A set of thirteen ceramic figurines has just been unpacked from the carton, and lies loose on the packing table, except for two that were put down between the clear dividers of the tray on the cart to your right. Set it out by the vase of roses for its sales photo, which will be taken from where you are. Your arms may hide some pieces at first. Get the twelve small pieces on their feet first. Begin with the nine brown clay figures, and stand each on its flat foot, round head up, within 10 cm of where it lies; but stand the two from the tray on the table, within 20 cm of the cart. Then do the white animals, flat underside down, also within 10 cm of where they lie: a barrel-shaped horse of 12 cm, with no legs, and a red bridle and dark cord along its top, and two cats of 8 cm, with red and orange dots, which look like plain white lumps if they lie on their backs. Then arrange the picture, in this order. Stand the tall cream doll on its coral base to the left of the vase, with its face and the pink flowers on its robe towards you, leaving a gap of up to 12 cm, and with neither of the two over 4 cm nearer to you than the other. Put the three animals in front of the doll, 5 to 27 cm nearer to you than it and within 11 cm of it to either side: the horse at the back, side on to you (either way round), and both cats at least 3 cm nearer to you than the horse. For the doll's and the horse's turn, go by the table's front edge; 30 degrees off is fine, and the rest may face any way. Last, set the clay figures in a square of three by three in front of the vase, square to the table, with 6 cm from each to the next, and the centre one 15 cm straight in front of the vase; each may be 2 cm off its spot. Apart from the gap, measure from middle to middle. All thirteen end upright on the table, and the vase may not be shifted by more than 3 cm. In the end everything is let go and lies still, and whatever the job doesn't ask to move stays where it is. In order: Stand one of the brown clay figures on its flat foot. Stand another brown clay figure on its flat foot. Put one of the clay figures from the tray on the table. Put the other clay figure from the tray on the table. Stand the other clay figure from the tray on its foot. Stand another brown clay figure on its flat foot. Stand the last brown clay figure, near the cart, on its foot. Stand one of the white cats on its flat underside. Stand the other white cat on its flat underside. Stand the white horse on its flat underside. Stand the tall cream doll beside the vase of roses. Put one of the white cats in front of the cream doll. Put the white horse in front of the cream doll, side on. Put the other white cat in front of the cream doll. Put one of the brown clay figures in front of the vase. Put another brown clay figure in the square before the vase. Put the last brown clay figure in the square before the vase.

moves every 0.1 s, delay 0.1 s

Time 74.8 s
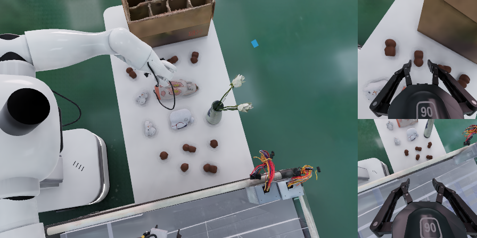C576 R493749217519586548598487483074e424666163 L465818404479585548575483564054e451695366

L500501498
hold
hold
hold
hold
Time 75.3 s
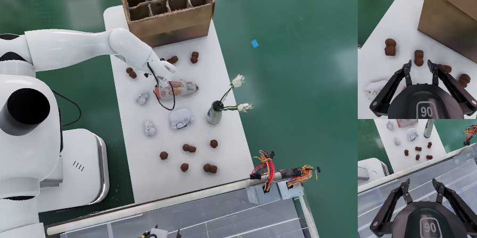C576 R493749217519586548598487483074e424666163 L466818403479585548575483563054e451696366

L498506503501501500500
L495511506
L494514507
L497512509
L497510508
L498509506
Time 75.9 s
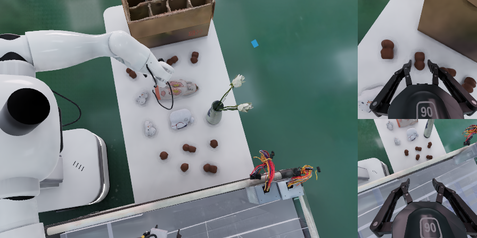C576 R493749217519586548598487483074e424666163 L463824407479585549576483563054e449699366

L498507504
L499506503
L500506503
L499506503
L499506502e496505502
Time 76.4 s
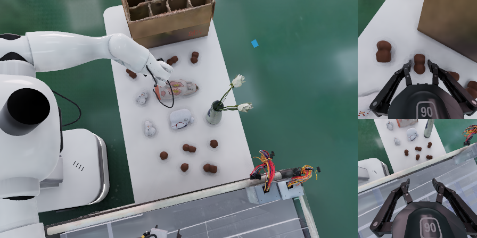C576 R493749217519586548598487483074e424666163 L463828409479585549576483563054e448702365

L500503501
hold
hold
hold
L500500499500500500460
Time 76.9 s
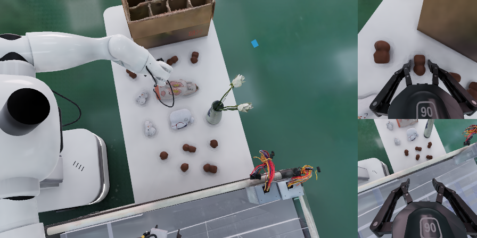C576 R493749217519586548598487483074e424666163 L463828409479585549576483563054e447703365

L500500499500500500460
L500500499500500500460
L500500499499500500463
L500500500500500500463
L500500500500500500463
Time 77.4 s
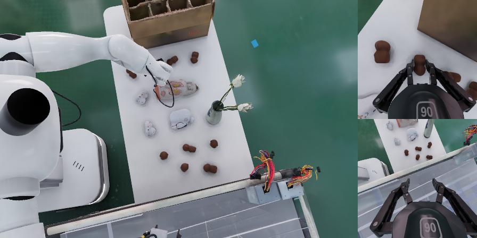C576 R493749217519586548598487483074e424666163 L463828409479585548576483563037e447703366

L500496500
L499492501
L500486502
L500483503
L501488503
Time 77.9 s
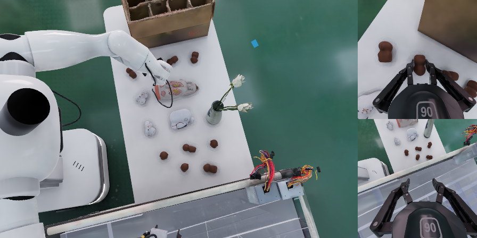C576 R493749217519586548598487483074e424666163 L463824408480585548576483563037e448700368

L500495504
L499499503
L500499503
L500499502
L500499502
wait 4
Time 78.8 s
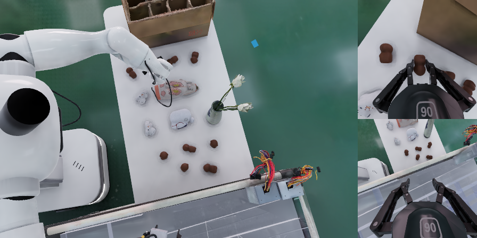C576 R493749217519586548598487483074e424666163 L463823409480585548576483562037e447697373

hold
L502499500497498497490
L503497500493497495490
L508497500489496491490
L511498498487494488490
L513498499487494486490
L514498498487495486490
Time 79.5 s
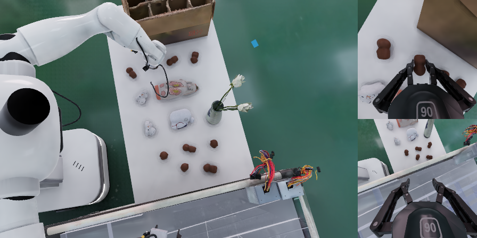C576 R493749217519586548598487483074e424666163 L466822409491595531568482571037e437690390

L514498498488495485490
L515498497488495485490
L514499496489495485490
L514499496489495484490
L512499495489495484490
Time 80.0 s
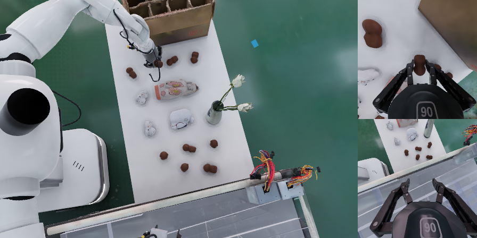C576 R493749217519586548598487483074e424666163 L473821407516598512557481580037e416685407

L512498497490494484490
L511498495490494484490
L509498494490494484490
L503498493491496483490
L500498491491497482490
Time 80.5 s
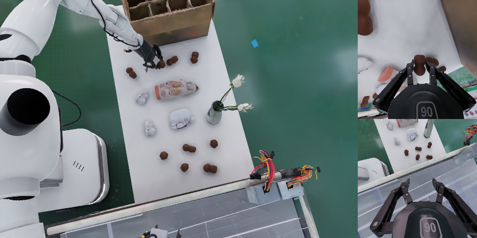C576 R493749217519586548598487483074e424666163 L477821405543590498543481588037e397685413

L490498488490498483490
L483497487489497484490
L474499485489498487490
L472498484488498488490
L475499483488498489490
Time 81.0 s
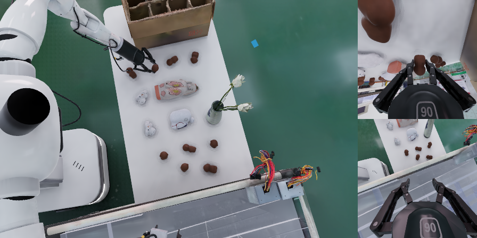C576 R493749217519586548598487483074e424666163 L468820398565574485534489593037e385689413

L478500484490498491490
L484499486492498492490
L492499493495499496490
L497504496497499497490
L499507497497499496490
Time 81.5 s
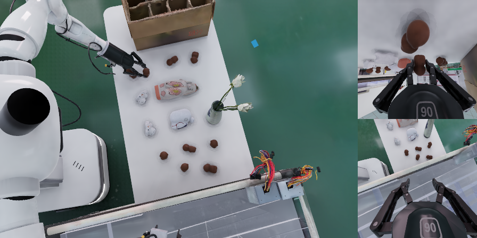C576 R493749217519586548598487483074e424666163 L460821394573565478531497595037e381701408

L496509495497499497490
L498506496498499497490
L499505497498498497490
L501503498
L502503499
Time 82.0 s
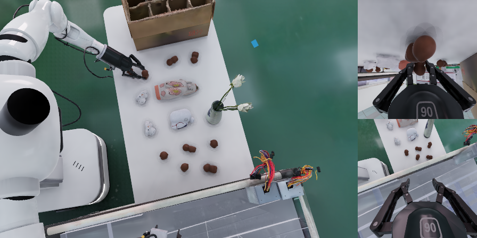C576 R493749217519586548598487483074e424666163 L458825392576561477529500596037e380710403

L503504501
L502505500
L500504500
L498504500
L498504500
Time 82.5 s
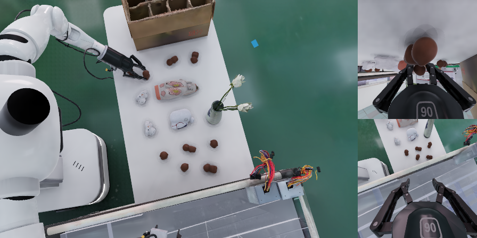C576 R493749217519586548598487483074e424666163 L459825392577560477529500596037e380713401

L497504500
L497504500
L497504500
L497504500
L497504500
L497504500500500501517
L497504500500500501517
L497503499500500501515
L499501499500500500505
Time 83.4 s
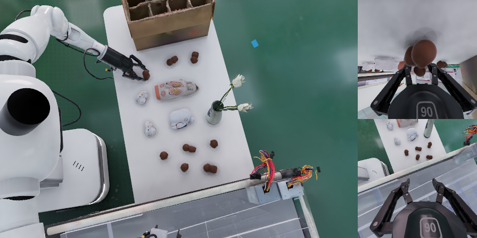C576 R493749217519586548598487483074e424666163 L459826392576561477529500596053e380713401

hold
hold
L501499499
L492492502
L482484505
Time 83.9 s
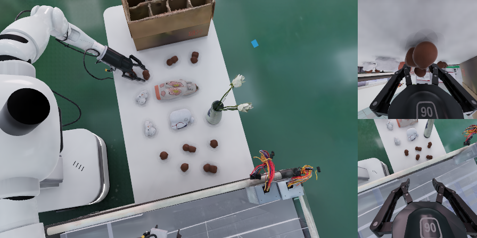C576 R493749217519586548598487483074e424666163 L457826392576561477529500596053e379710403

L479478510497498503500
L481474509493495506500
L492474510491492509500
L502476509490490510500
L515479512492488509500
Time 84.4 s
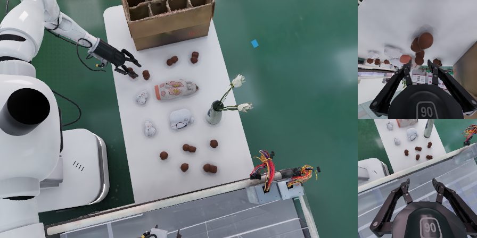C576 R493749217519586548598487483074e424666163 L452813396572566477517516597053e378694411

L519485512493488509500
L525492513495488509500
L527499514496488509500
L529503514497488508500
L529506515498489508500
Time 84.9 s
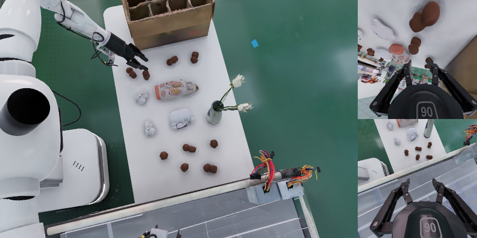C576 R493749217519586548598487483074e424666163 L464811402565575485491526596053e381681415

L529507514498488508500
L529508513500489508500
L528509512499488508500
L527508512499488508500
L517505508500493506500
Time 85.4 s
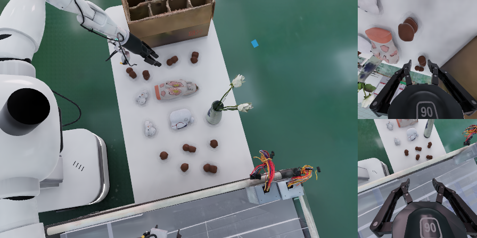C576 R493749217519586548598487483074e424666163 L478815409555584496467526591053e388681415

L515503507500494505500
L513504509500492506500
L517501507500493505500
L513502507501495504500
L507502505501497502500
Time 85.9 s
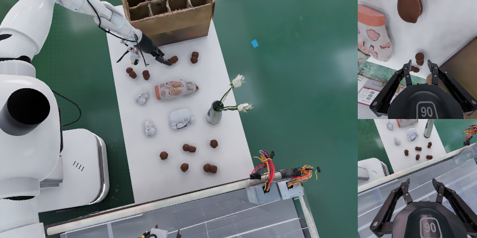C576 R493749217519586548598487483074e424666163 L484817413547588502454522586053e396684413

L506501503501498502500
L506500505501496503500
L509499504501496503500
L508500504501497503500
L507501504500496503500
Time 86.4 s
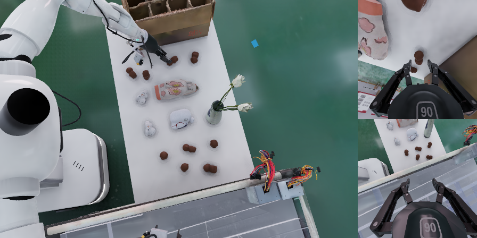C576 R493749217519586548598487483074e424666163 L487818414542590506448519584053e401685412

L507500504500497502500
L505500502
L502500501
hold
hold
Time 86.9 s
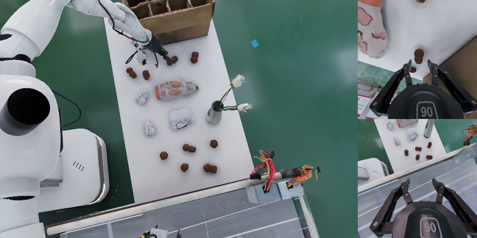C576 R493749217519586548598487483074e424666163 L488818415541591507446518582053e405687411

hold
L504505501
L507511501
L508514499
L506514499
L504512499
L503510499
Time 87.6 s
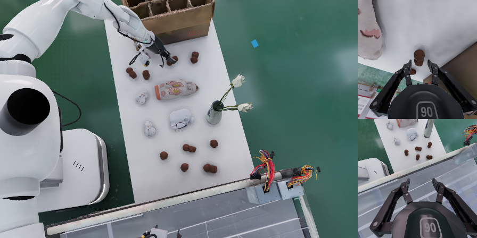C576 R493749217519586548598487483074e424666163 L492824416541591507446518582053e409690409

L503508500
L503507500
L503507500
L504507499
L503506499
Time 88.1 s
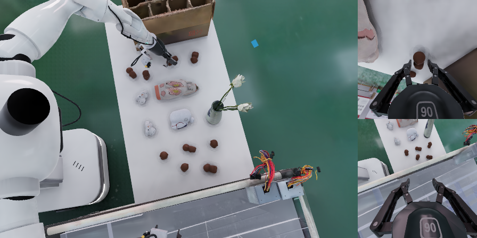C576 R493749217519586548598487483074e424666163 L493827416540591507446517582053e411693407

L502503499
hold
hold
hold
L501500499500499500460
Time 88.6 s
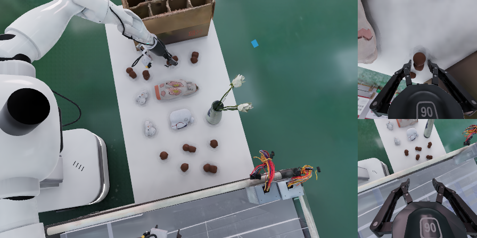C576 R493749217519586548598487483074e424666163 L493828416541591507446518582053e412694406

L501500499500499500460
L500500499500501500460
L499500500500500500465
L499500501500499500465
L499500501501500500465
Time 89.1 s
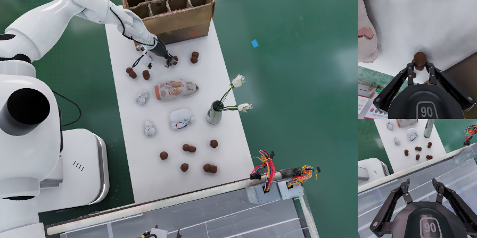C576 R493749217519586548598487483074e424666163 L494828416541591507445518582035e411693407

L499496501
L499492500
L501487501
L501483501
L501489502
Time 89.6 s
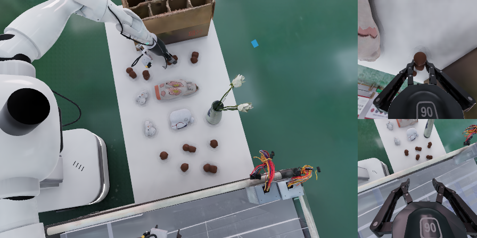C576 R493749217519586548598487483074e424666163 L493824415541591508445517582035e411692408

L501496501
hold
hold
hold
hold
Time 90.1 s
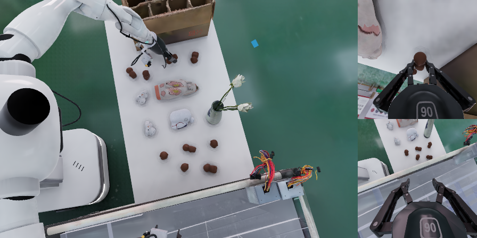C576 R493749217519586548598487483074e424666163 L494823416541591508445517582035e410690408

L501498500497497499490
L500497500495493499490
L502495500491487497490
L502496497489485496490
L502497497489484496490
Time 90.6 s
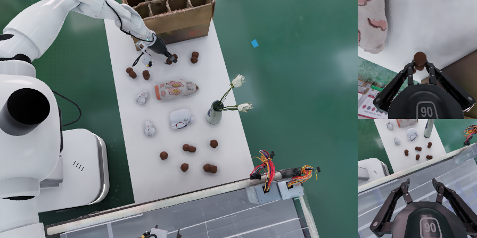C576 R493749217519586548598487483074e424666163 L493822415543590504435528570035e408690409

L503497496488485496490
L504497495488485496490
L503497496488483496490
L504498494488485496490
L504498494488485496490
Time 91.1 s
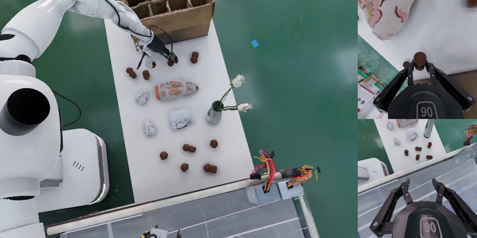C576 R493749217519586548598487483074e424666163 L494821411548588497422545544035e403692410

L504498495488484496490
L504499495488485496490
L504499494488485495490
L504499496488484495490
L503499495488484496490
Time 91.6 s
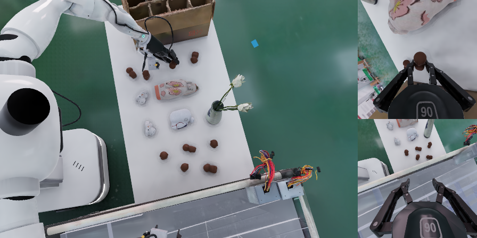C576 R493749217519586548598487483074e424666163 L496821408556583493418557510035e397696409

L504499496488485496490
L504499496488485496490
L503500496487484496490
L503500496488485496490
L503500497488485496490
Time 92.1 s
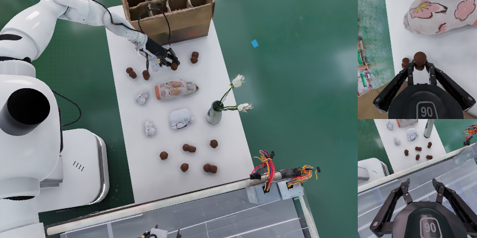C576 R493749217519586548598487483074e424666163 L497821406564577491424560476035e391702408

L502499499488485496490
L501500500487485496490
L500500503487485496490
L500500503487485497490
L499499503487485497490
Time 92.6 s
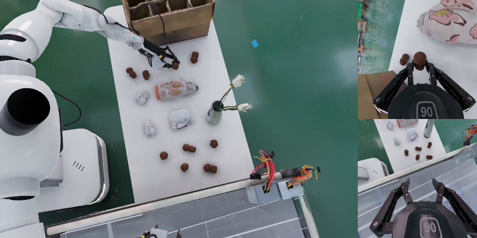C576 R493749217519586548598487483074e424666163 L497820406571570493438556445035e383709404

L499499505487485496490
L497500506486485496490
L497500505486486496490
L498499506487486495490
L497499506487486495490
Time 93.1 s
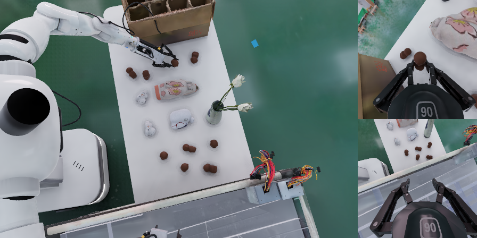C576 R493749217519586548598487483074e424666163 L497819409577563496460544420035e377715399

L496500506486485495490
L496500507486485495490
L496500506487486495490
L496500506487486495490
L496501505486486495490
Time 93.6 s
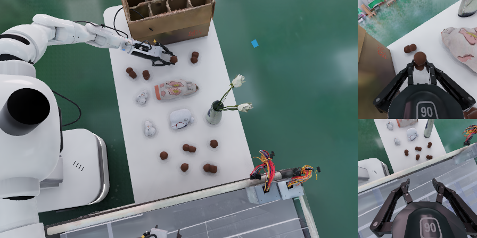C576 R493749217519586548598487483074e424666163 L495819412583556502485526405035e372722391

L496502505486486495490
L496502505487486495490
L496503504487486494490
L497507502490490496490
L499510501494494498490
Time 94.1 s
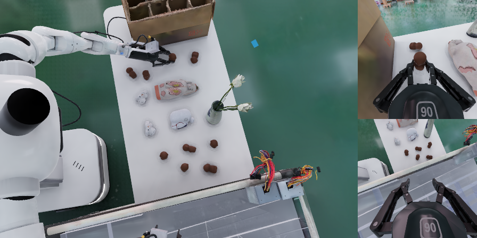C576 R493749217519586548598487483074e424666163 L493821414586550510508505400035e371728384

L501508501496496498490
L501507500496497498490
L500505500497498499490
L501504500
L501506499
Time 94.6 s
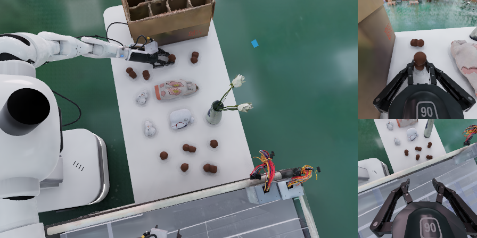C576 R493749217519586548598487483074e424666163 L493824415586549511513500401035e375731381

L500507499
L500504498
L500502498
L501501498
L501501498
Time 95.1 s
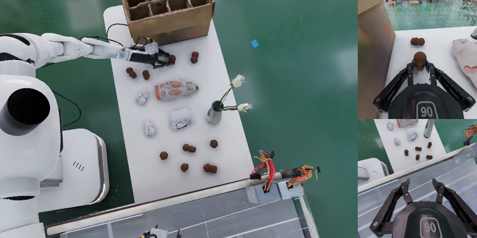C576 R493749217519586548598487483074e424666163 L493826415586549511513500401035e377732380

L500500498
L500501498
hold
hold
hold
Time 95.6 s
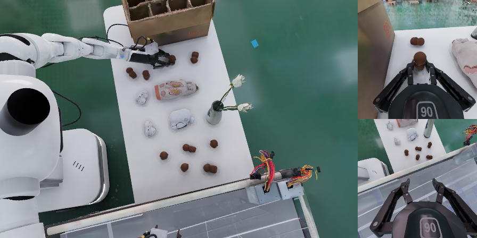C576 R493749217519586548598487483074e424666163 L493826415586549511513500401035e378732380

hold
L500499499500500500519
L500499499500500500519
L499500501500500500517
L498501502500499500505
hold
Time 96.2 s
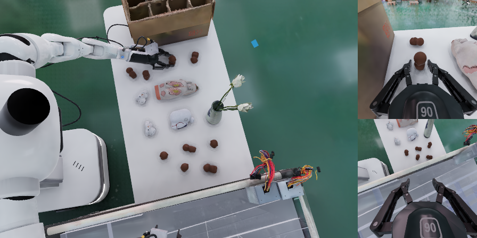C576 R493749217519586548598487483074e424666163 L493826414587549511513500401053e377732380

hold
hold
L494497500
L487493499
L478488498
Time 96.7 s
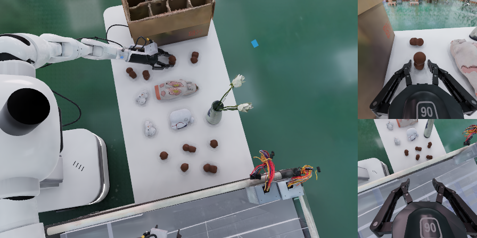C576 R493749217519586548598487483074e424666163 L491825414587549511513500401053e372730381

L473483497500501500500
L472479489501507500500
L473474482503513500500
L476475481504516500500
L477480482504517502500
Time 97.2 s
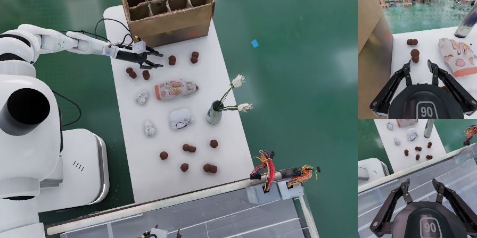C576 R493749217519586548598487483074e424666163 L478814407588548500498503400053e359721387

L475485484505517503500
L474486484505518503500
L472489486505518504500
L471491488505517505500
L470497490506517506500
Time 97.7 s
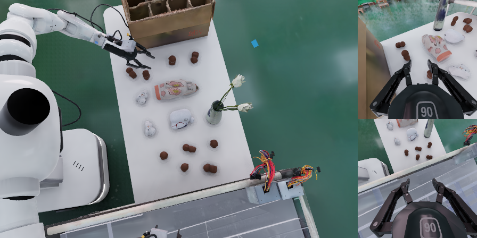C576 R493749217519586548598487483074e424666163 L465807400581554478468510406053e358709398

L468502492507517507500
L468506495507516507500
L468508496507516507500
L468511498507515507500
L470512499507514506500
